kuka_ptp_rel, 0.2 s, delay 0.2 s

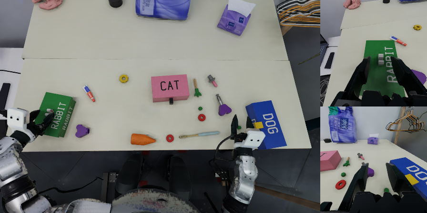R joints 7 -20 -19 -22 20 24 14, 330 -246 95, 98 5 -18, 5 -100 1, 40. L joints 18 54 47 11 -23 31 -54, 212 438 86, 82 -1 -57, -1 -100 0, 46. Camera 146 34 691, 27 2 -96, 19 -98 3

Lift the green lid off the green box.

R: GRIP(39.3)
L: PTP_REL {A1 -1.03, A2 -0.45, A3 -1.07, A4 1.45, A5 0.58, A6 -1.34, A7 0.23}
L: GRIP(45.0)
